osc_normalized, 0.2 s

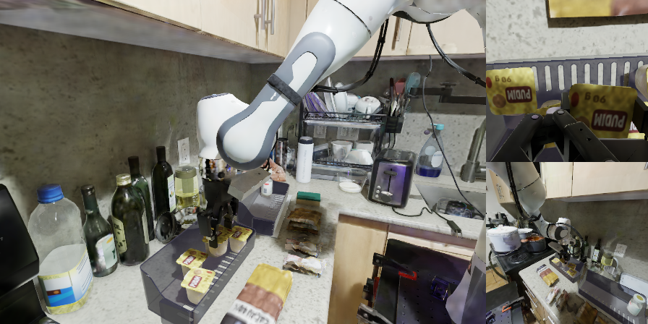R 546 144 109, -3 0 -100, -5 100 0, 60. Camera 200 578 487, 52 -80 -31, -84 -55 1

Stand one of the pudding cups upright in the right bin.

[0.027, -0.175, 0.115, -0.003, -0.001, 0.005, 0.53]
